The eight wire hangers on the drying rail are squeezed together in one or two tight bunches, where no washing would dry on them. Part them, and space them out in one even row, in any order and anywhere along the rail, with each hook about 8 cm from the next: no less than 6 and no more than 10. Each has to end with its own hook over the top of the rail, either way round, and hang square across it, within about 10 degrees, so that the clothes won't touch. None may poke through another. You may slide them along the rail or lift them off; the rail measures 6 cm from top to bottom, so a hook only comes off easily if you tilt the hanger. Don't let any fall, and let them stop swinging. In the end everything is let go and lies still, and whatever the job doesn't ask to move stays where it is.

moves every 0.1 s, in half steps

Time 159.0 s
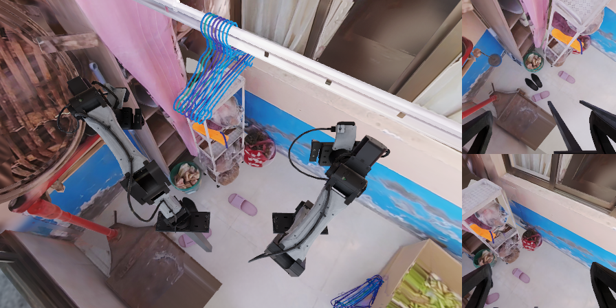C563 R575673349503555584600499497098 L409678375503589545600497498098

R497502492499504498500 L511492505504502502460
R493504483496508498500 L523482511510502503460
R488510462495516496500 L548462520522506507460
R486514446494524495500 L573440527533508511460
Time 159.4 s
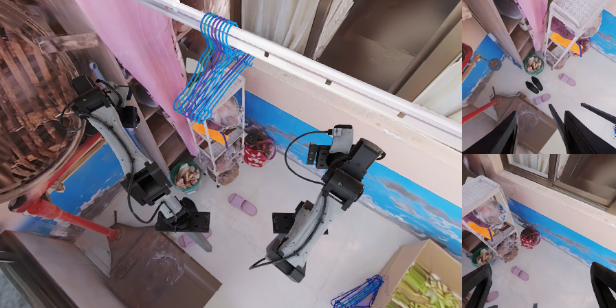C563 R573674345506556582600497495098 L412676378503587549600500495037

R488518420495532493500 L602414530546512509467
R494522399497540492500 L618402531553514506486
R509524378503540490500 L632400531559516500500
R520524366510536490500 L641400530560520492500
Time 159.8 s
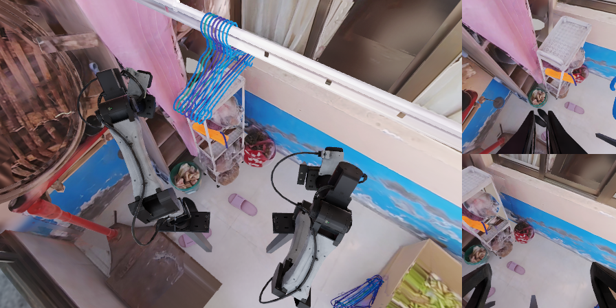C563 R566678328514557581599493487098 L432660387505567574598510484014

R547522376514538492500 L643400526559522483500
R562516394517540493500 L640400521558522478500
R555508426515528494500 L639402516554524472500
R545502446515520494500 L637404510551524468500
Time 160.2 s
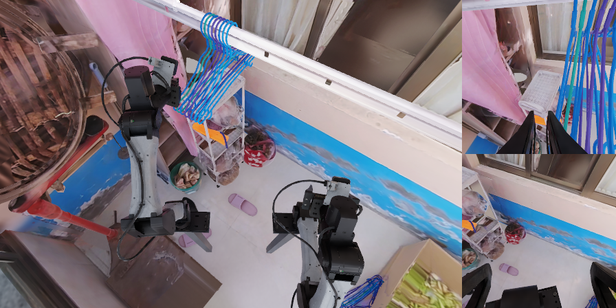C563 R572683312525552581597490476098 L458641393526533591595511469014

R533494464514516495500 L635404507549526462500
R523492474510512497500 L633406501547526459500
R516490484509508499500 L613422496538522461500
R510488490507506500500 L591436494529518465500
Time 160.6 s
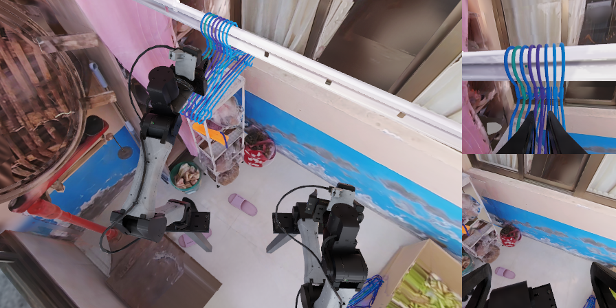C563 R575684309529550581595489472098 L482624394545498589589505455014

R507486490507504500500 L560458499517510473500
R506486491507504500500 L544474503509508479500
R504486492507502500500 L525488504504504485500
R504490495507502500500 L516492501502502489500
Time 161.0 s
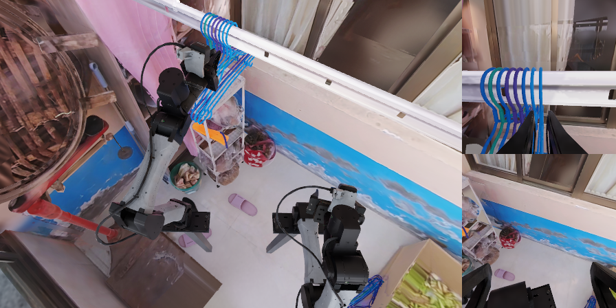C563 R575683308530549582595490471098 L490620395549487586587500450014

R502494496 L509494499503500493500
R502496499 L503494498
hold
L502496499
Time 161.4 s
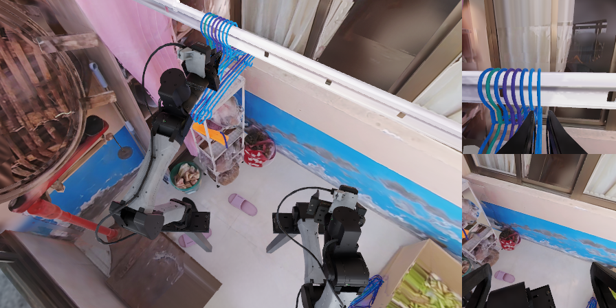C563 R576683308531548582595490470098 L491620395549485586587499450014

L502494499
L502496499
hold
hold
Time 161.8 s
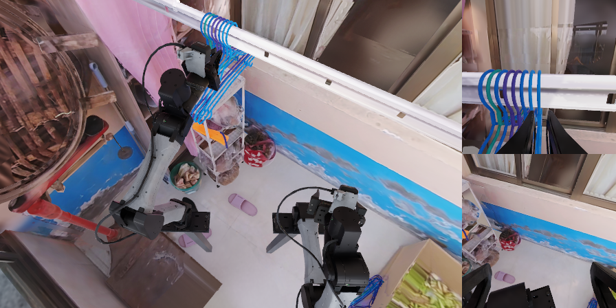C563 R576683308531547583595490470098 L491619395549485586587498450014

hold
hold
L505498511
L511496522
L516496533
